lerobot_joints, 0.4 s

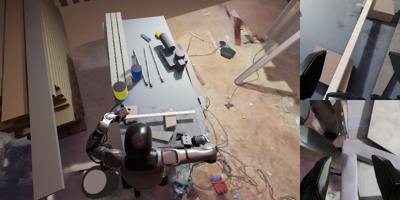R joints -20 -93 69 18 44 -63 54, 119 -227 52, 0 77 -64, 100 1 1, 49. L joints -41 57 -5 -29 -40 62 -47, 285 76 149, 34 -76 -55, -92 -39 -3, 82. Camera -111 -23 1073, 48 -2 -88, -2 -100 1
{"right_j1.pos": -20.4, "right_j2.pos": -92.6, "right_j3.pos": 68.6, "right_j4.pos": 17.7, "right_j5.pos": 44.4, "right_j6.pos": -63.1, "right_j7.pos": 53.5, "right_grip.pos": 60, "left_j1.pos": -40.9, "left_j2.pos": 56.7, "left_j3.pos": -4.5, "left_j4.pos": -29.2, "left_j5.pos": -40.3, "left_j6.pos": 61.6, "left_j7.pos": -46.9, "left_grip.pos": 100}

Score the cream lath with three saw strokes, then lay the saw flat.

{"right_j1.pos": -19.5, "right_j2.pos": -92.6, "right_j3.pos": 69.2, "right_j4.pos": 18.3, "right_j5.pos": 44.4, "right_j6.pos": -63.1, "right_j7.pos": 53.8, "right_grip.pos": 61, "left_j1.pos": -40.9, "left_j2.pos": 56.7, "left_j3.pos": -4.5, "left_j4.pos": -29.2, "left_j5.pos": -40.3, "left_j6.pos": 61.6, "left_j7.pos": -46.9, "left_grip.pos": 100}
